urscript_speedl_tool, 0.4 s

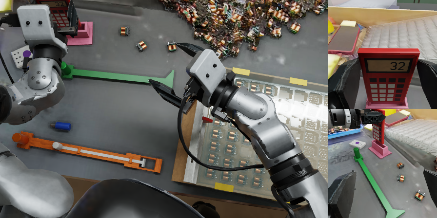R 8 579 218, -80 23 56, 57 1 82, 79. L -207 583 339, -3 17 98, 100 0 3, 62. Camera 724, 0 97 23, 100 0 0

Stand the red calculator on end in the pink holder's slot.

speedl(in_tool([0.003, -0.004, 0.015, -0.03, 0.07, 0.03]), a=5) # right
rq_move(0) # right
speedl(in_tool([-0.010, -0.001, 0.002, 0.01, 0.00, -0.01]), a=5) # left
rq_move(96) # left
